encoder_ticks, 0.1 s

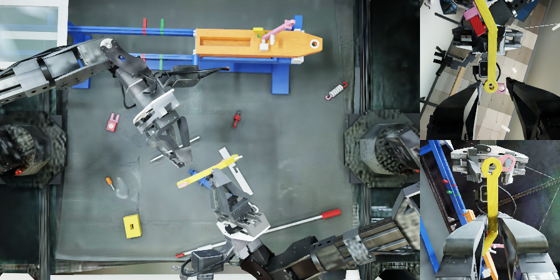R joints 33 18 11 -95 97 50, -41 -21 288, 86 50 13, 7 -36 93, 10. L joints 27 3 17 -87 78 -4, -16 32 309, -80 -58 -12, 15 -39 91, 30. Camera 10 -13 839, 2 0 -100, 0 -100 0
2423,2257,2173,970,3149,2613,10,2360,2086,2236,1061,2941,1997,30

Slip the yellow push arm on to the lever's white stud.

2423,2257,2173,970,3149,2613,0,2382,2081,2247,1063,2956,2001,30
